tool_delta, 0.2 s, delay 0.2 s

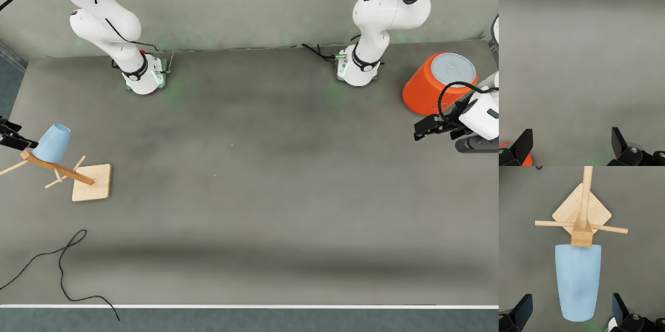R -706 658 332, 11 98 14, -77 0 64, 89. L 444 608 282, -2 100 5, -100 -2 -1, 89. Camera 1047, -5 94 33, 100 5 0

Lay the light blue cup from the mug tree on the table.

R501502526501502501501
